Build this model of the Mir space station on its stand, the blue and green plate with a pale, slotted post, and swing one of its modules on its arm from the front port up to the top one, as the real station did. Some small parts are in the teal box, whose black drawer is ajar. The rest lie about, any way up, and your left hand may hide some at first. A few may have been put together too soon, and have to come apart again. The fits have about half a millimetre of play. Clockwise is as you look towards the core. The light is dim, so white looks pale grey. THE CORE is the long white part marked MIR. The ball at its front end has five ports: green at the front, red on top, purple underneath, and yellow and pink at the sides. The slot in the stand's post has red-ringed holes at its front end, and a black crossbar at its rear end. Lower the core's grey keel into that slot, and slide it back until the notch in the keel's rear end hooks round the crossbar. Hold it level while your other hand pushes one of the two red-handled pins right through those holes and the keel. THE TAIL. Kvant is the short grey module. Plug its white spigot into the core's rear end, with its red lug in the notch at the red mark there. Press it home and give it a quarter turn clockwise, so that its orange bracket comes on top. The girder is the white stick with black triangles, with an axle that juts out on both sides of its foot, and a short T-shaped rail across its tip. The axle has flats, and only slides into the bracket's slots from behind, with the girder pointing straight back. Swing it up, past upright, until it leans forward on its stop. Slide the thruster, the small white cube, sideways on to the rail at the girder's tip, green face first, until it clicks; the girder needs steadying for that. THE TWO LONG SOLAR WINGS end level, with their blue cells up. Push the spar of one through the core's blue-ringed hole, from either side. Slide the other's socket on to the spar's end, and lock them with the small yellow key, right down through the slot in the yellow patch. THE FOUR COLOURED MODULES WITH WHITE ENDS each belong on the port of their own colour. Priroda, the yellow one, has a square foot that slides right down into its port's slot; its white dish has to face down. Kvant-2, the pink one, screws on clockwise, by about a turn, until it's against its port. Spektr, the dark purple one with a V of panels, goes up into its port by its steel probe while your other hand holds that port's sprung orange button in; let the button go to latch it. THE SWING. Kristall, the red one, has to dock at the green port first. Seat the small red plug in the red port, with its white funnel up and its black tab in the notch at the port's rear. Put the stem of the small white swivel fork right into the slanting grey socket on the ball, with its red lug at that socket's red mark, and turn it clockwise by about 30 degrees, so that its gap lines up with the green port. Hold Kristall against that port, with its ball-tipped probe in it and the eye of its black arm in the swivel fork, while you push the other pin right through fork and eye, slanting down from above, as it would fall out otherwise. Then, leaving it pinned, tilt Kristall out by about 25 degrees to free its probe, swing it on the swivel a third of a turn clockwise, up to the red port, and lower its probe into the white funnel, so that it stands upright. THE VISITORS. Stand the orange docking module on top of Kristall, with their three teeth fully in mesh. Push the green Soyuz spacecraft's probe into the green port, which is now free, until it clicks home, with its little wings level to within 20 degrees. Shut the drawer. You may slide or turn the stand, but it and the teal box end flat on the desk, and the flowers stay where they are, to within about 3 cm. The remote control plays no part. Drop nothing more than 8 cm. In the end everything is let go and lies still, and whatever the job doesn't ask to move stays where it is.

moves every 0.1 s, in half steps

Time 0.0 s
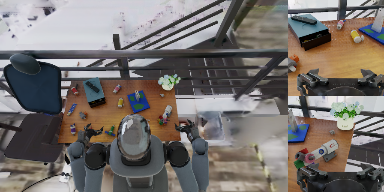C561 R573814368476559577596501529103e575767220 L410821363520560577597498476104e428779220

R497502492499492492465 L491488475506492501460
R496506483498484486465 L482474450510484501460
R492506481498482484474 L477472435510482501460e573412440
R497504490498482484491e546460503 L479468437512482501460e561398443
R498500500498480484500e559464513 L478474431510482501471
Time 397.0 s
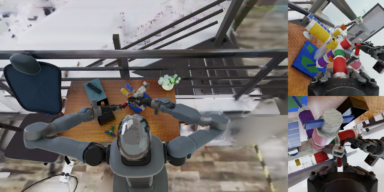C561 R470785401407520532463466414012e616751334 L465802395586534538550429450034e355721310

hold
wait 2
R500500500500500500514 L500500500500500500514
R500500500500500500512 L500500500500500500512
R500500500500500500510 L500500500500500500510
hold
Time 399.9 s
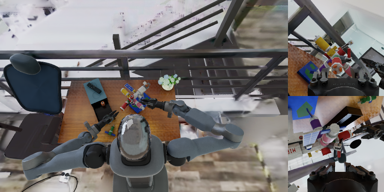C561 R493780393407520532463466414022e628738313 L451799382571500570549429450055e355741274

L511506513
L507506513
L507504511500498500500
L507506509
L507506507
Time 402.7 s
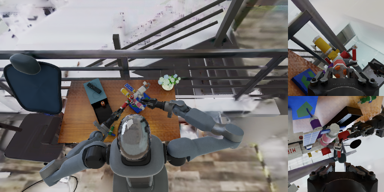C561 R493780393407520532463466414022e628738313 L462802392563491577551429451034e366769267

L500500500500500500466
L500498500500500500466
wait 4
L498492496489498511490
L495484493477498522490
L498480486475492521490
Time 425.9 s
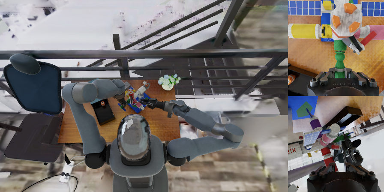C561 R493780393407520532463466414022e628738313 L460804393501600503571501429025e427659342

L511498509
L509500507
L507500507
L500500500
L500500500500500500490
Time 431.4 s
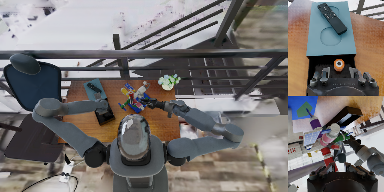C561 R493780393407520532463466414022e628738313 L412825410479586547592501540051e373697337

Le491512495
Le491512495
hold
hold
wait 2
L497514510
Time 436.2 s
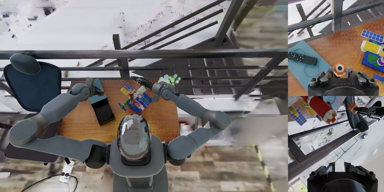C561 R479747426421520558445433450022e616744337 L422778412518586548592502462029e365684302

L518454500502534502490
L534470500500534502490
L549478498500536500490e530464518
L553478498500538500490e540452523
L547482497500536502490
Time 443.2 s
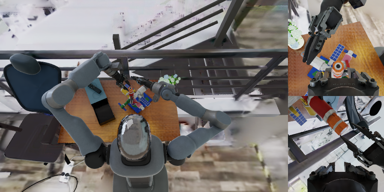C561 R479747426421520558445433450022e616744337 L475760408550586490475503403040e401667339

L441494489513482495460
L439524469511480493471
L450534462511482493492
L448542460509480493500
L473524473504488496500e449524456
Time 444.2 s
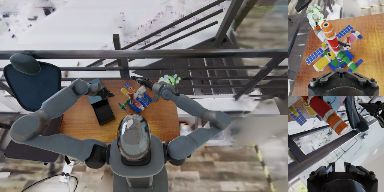C561 R479747426421520558445433450022e616744337 L448772399555580525510524403000e368679305

L454536464511480491500
L456534467511480493500
L456534467513480493500e461592401
L455532469513480491500e487542406
L468538466513480489500
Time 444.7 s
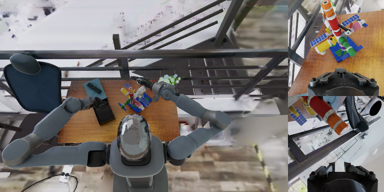C561 R479747426421520558445433450022e616744337 L433783391553571546532534411000e358697281

L466544466513478493500
L474546463509480493500
L488552464511480493500
L498560464511480493500
L509564457509482491500
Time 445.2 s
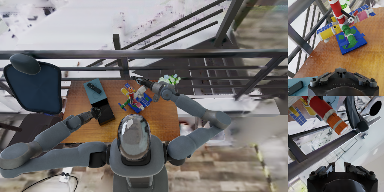C561 R479747426421520558445433450022e616744337 L427796384545562564550542424000e362690274

L507566461509480493500
L509568461509480491500
L511566459509480491500
L507568461507478491500
L509566461509478491500
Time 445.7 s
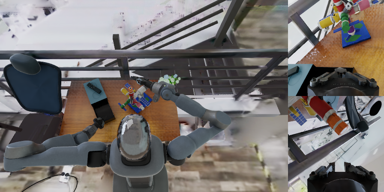C561 R479747426421520558445433450022e616744337 L428812376535552578566546440000e357701281

L504568462509480491500
L500572462509480491500
L498566468509480493500
L499558472507482495500
L499546478504486496500
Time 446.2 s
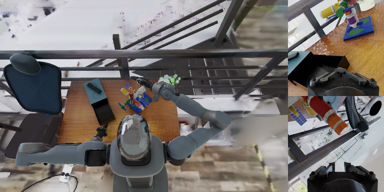C561 R479747426421520558445433450022e616744337 L429827368524542587577546456000e352724287

L498528486502494498500
L494520503500498500500
L488518515502496500500
L490516517
L492512515
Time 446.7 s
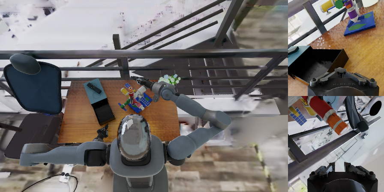C561 R479747426421520558445433450022e616744337 L427832369522542588579546459000e352731287

L494508513
L495506511
L495506511502498498500
L497506512
L495506511
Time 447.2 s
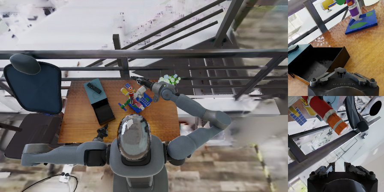C561 R479747426421520558445433450022e616744337 L426835371521541589579546460000e352733287

L495504511
L499502508
L502498504
L500498504
L500498504
L500498504
L500498504
L500498504
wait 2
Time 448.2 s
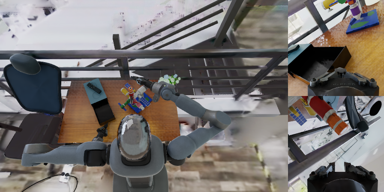C561 R479747426421520558445433450022e616744337 L425835372521541589579546460000e352734287

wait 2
L497500510
L492500519
L487498525
L485498524
L485498526
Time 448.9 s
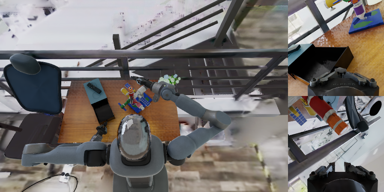C561 R479747426421520558445433450022e616744337 L424835376521541589580545460000e352733288

L485498526
L485498524
L483498524
L483498524
L483498524
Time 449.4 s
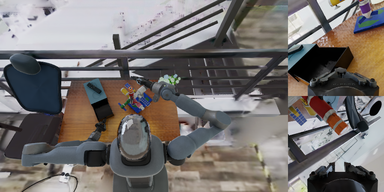C561 R479747426421520558445433450022e616744337 L421835382521541589579545460000e352733288

L485500524
L483500526
L485498526
L487498525
L487498525
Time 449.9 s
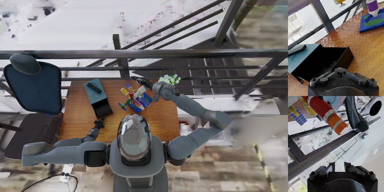C561 R479747426421520558445433450022e616744337 L417835389521541589579546460000e352733288

L487500525
L485500524
L487500525
L487500525
L487500525
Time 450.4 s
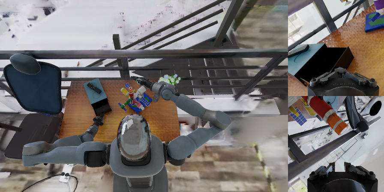C561 R479747426421520558445433450022e616744337 L415835394521541589579546460000e353734288

L485500524
L485500524
L485500524
L485500524
L485500526
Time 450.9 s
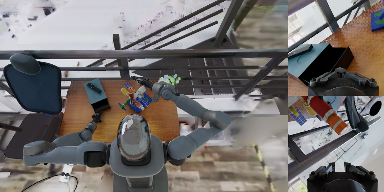C561 R479747426421520558445433450022e616744337 L411835401521541589579546460000e353735289

L487500527
L487500525
L487500525
L485500524
L485500524
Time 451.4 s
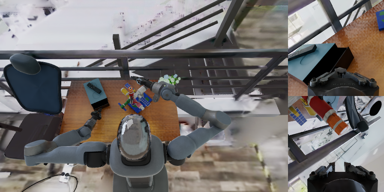C561 R479747426421520558445433450022e616744337 L408835407521541589579546460000e353737290

L485500524
L485500524
L485500524
L485500524
L485500526
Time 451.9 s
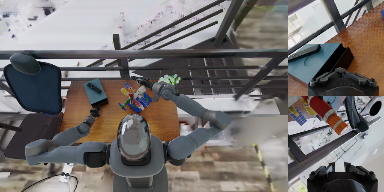C561 R479747426421520558445433450022e616744337 L405835413522541589579546460000e353739291

L485500526
L485500524
L485500524
L482500518
L480500514
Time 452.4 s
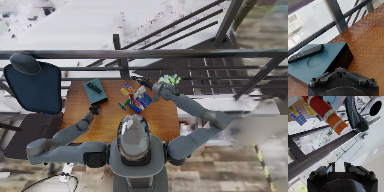C561 R479747426421520558445433450022e616744337 L403835418522541589579545459000e353741292

L481500510
L481500510
L483498508
L481498510
L481498510
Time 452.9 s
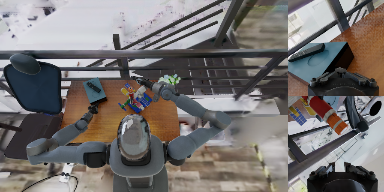C561 R479747426421520558445433450022e616744337 L400835419522541589579545459000e353741292

L481498510
L481498508
L485498508
L487498507
L491498505
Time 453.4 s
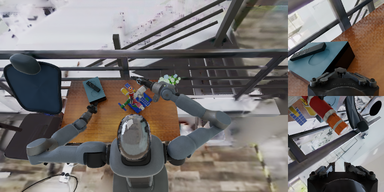C561 R479747426421520558445433450022e616744337 L398835420522541589579546459000e353741292

L494498503
L494498503
L494498503
L494498503
L494498501
L494500501
L496500502
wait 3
L509482477
L521464454
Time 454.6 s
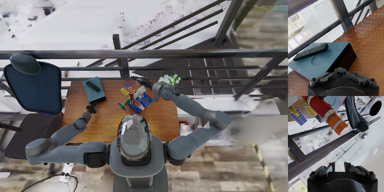C561 R479747426421520558445433450022e616744337 L397832419520540590579547462000e353739291

L537460438
L546464435
L531484455
L521498478
L509506489
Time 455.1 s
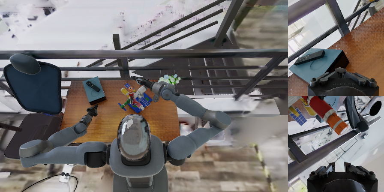C561 R479747426421520558445433450022e616744337 L402825411520540589579547461000e352730288

L507506493
L507506493
L507506493
L507506493
L507506493
L505506493
L505504495
L502502496
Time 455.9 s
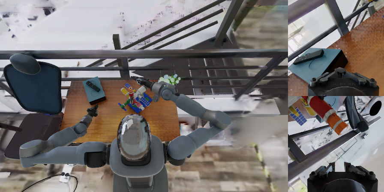C561 R479747426421520558445433450022e616744337 L403826410521540589579546460000e352730288

L502500496
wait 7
R531480496489506509478
R559460491478510518478
R573456492475514521486
R568468490475514521500
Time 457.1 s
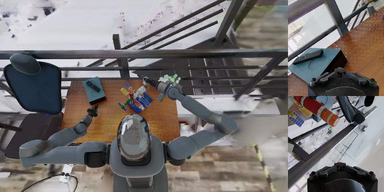C561 R491740424423520561452419465000e621741329 L403826410521541589579546460000e352729288

R553512492475512521500
R543548493475512521500
R523544495482508512500
R517544494485506510500e505516476
R521556494482508516500e507520473
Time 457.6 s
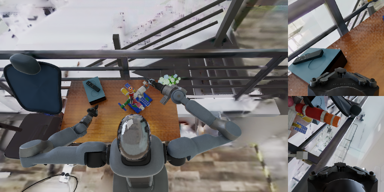C561 R498747423425519564462409482000e625741320 L403826410521541589579546460000e352729288

R521558494482508514500
R521556494482508514500
R525562495480510518500
R523560495482508512500
R521552496485506510500
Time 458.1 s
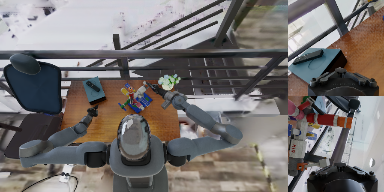C561 R504762422428520566475403501000e627743314 L403826409521541589579546460000e352729288

R520544498484508512500
R520546500485508510500
R514536500489506509500
R512524499493504505500
R503516506
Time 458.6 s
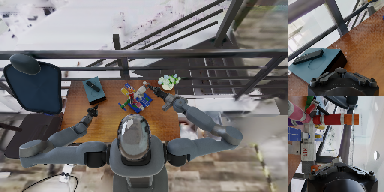C561 R507770422429520568483402511000e627743311 L403826409521541589579546460000e352729288

R495510511498502502500
R493510511496502504500
R495508509
R495508509e493520507
R495508509e493520507
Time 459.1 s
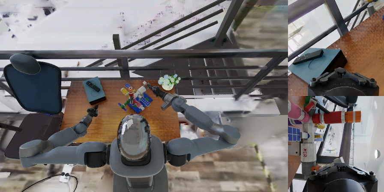C561 R505772425430521568484402513000e626747314 L403826409521541589579546460000e352729288

R495508509498502502500
R497506508
R498504504
hold
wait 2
R500502504
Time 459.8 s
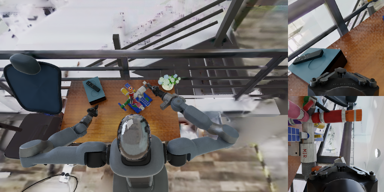C561 R505773426430521568485402514000e625749315 L403826409521541589579546460000e352729288

R495502505
R495498507
R495498507
R495498507
R493498507
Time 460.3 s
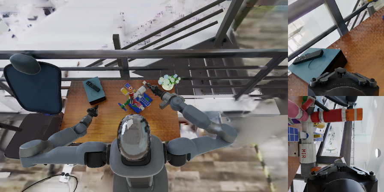C561 R503773427430521568485402515000e624750317 L403826409521541589579546460000e352729288

R493498507
R493498507
R495498507
R495498507
R495500507
